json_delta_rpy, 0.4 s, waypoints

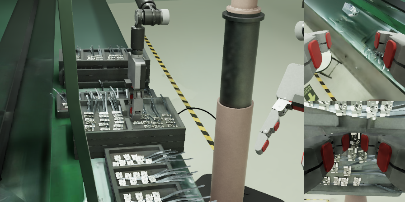R 341 -288 96, 3 -4 -100, -68 -73 1, 29. L 620 403 300, 75 -1 -66, 0 -100 2, 106. Base. Camera 1570 668 890, -74 -52 -42, -58 82 0

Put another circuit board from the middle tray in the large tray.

{"right": {"position": {"x": 2.8, "y": 2.1, "z": 16.7}, "rotation": {"roll": 0.4, "pitch": -0.2, "yaw": -0.1}, "grip": 0.30}, "left": {"position": {"x": -0.1, "y": 0.2, "z": 0.1}, "rotation": {"roll": 0.2, "pitch": -0.1, "yaw": 0.0}}}
